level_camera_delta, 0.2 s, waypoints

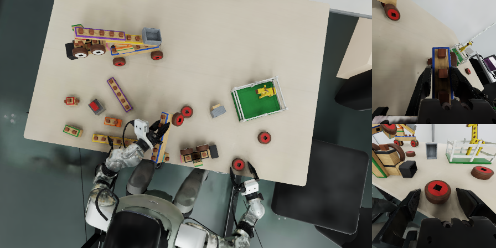R 223 920 -111, -29 27 92, 95 0 31, 71. L -77 813 63, 60 38 70, 75 -57 -34, 31. Camera 935, 0 100 7, 100 0 0

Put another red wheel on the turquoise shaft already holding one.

R496502509501500501501 L500500500500500500469
